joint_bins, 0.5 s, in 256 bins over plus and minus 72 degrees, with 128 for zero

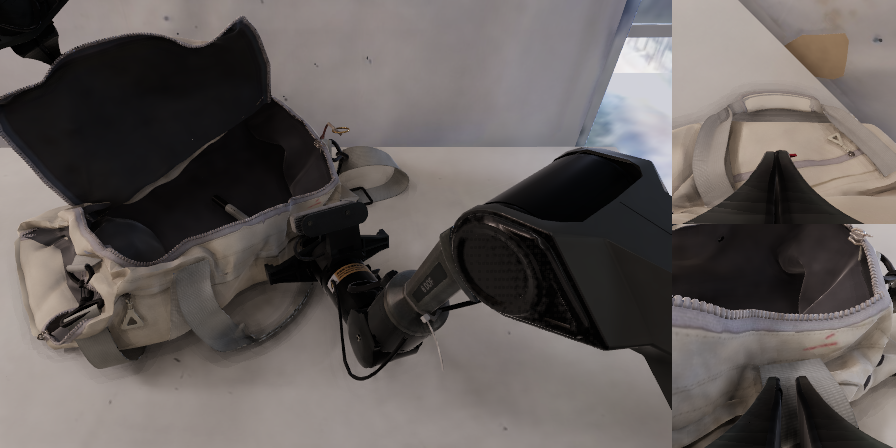R joints 40 139 -68 17 -58 -6, 477 18 47, 90 41 -16, 42 -91 0, 8. L joints 1 119 -124 1 65 -41, 540 323 267, 57 7 -82, 57 -75 34, 0. Camera -6 -36 471, 76 3 -65, 3 -100 -1

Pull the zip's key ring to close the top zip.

128 128 128 128 128 128 20 121 112 154 128 124 130 0
